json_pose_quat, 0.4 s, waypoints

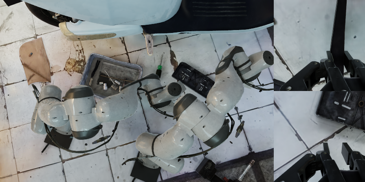R 558 -547 136, -4 18 -98, -7 98 18, 30. L 309 -276 58, 0 -3 -100, -17 98 -3, 26. Camera 118 -171 1338, 13 8 -99, 35 -94 -3
{"right": {"position": [0.558, -0.547, 0.136], "rotation": [0.015, 0.036, -0.995, -0.089], "gripper": 0.030}, "left": {"position": [0.309, -0.276, 0.058], "rotation": [0.001, -0.086, 0.996, -0.013], "gripper": 0.026}}

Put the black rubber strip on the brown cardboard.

{"right": {"rotation": [0.016, 0.036, -0.995, -0.090], "gripper": 0.031}, "left": {"position": [0.308, -0.271, 0.063], "rotation": [0.003, -0.085, 0.996, -0.009], "gripper": 0.000}}
